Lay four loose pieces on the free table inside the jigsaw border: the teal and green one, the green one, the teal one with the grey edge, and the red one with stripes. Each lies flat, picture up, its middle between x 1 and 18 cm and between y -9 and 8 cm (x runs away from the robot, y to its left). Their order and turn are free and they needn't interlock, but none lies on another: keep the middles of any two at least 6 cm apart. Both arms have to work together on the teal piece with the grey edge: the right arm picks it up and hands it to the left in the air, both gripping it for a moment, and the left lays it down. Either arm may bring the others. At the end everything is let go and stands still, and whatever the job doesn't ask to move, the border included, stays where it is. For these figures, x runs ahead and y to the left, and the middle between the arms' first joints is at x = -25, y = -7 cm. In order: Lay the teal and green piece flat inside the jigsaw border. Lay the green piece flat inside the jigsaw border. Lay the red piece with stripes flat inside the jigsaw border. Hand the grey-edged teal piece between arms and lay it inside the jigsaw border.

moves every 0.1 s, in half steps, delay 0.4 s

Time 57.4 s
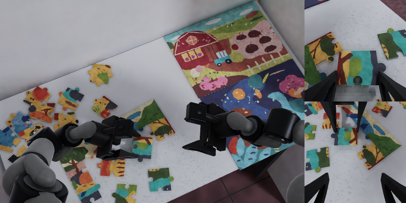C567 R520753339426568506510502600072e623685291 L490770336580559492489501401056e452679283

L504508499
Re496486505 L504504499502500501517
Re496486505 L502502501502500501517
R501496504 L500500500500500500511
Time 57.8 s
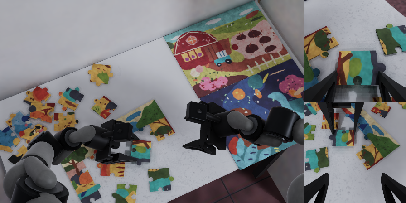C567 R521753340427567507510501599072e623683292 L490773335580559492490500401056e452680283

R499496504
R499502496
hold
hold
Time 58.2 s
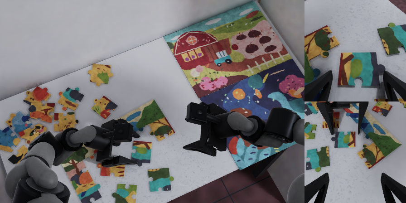C567 R521752341427567508510500599072e623682293 L490774335580559493490500400072e453681283

hold
hold
hold
hold
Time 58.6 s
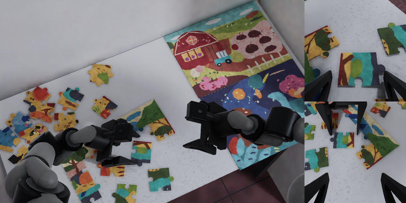C567 R521752340427568507510501599072e623682293 L490774335580559493490500400072e453681283

L500486500
L500472500
L489434522
L471406542
L459398553
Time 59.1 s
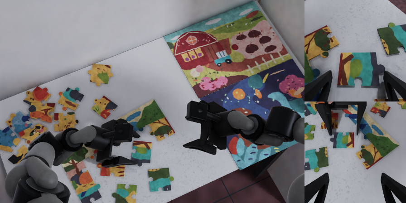C567 R521752340427567507510501599072e623681293 L490773335580559491489500401072e452679283

L461404555
L476448531
L488484511
L494502498
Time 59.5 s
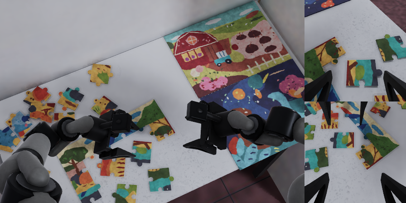C567 R521752340427567507510501599072e623681293 L488758340580559491489500401072e451671283

L494502498
L494502498
hold
hold
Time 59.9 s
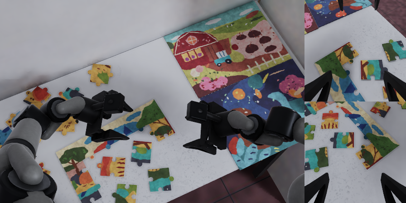C567 R521752340427567507510501599072e623681293 L486751345580559492489501401072e450666282

hold
hold
hold
hold
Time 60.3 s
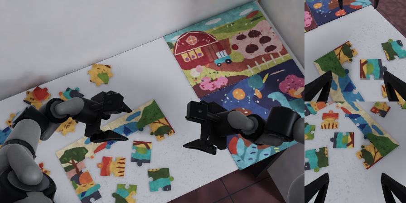C567 R521752340427567507510501599072e623681293 L485751344580559492490501401072e450667282

hold
hold
hold
hold
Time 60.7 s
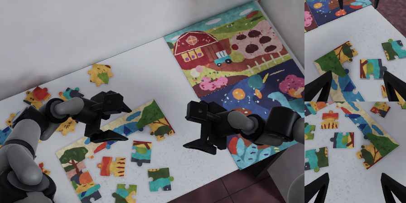C567 R521752340427567507510501599072e623681293 L485751344580559492490501401072e450667282

hold
hold
hold
hold
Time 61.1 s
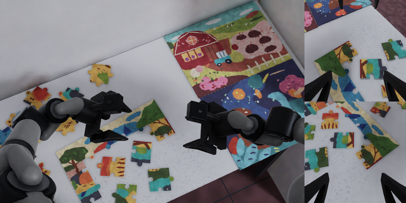C567 R521752340427567507510501599072e623681293 L485751344580559492490501401072e450667282

done
